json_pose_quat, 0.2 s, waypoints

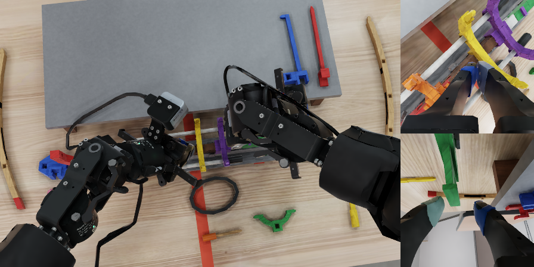R 316 -182 91, 7 -55 -83, 100 1 8, 35. L 308 11 69, 22 -60 -77, -64 -68 35, 0. Camera 130 14 824, 26 -3 -97, -12 -99 0
{"right": {"position": [0.316, -0.182, 0.091], "rotation": [0.230, 0.682, 0.672, -0.173], "gripper": 0.035}, "left": {"position": [0.308, 0.011, 0.069], "rotation": [0.267, 0.892, -0.298, 0.211], "gripper": 0.000}}

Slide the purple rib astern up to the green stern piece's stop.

{"right": {"position": [0.305, -0.164, 0.135], "rotation": [0.164, 0.725, 0.662, -0.101], "gripper": 0.036}, "left": {"rotation": [0.265, 0.892, -0.301, 0.209]}}
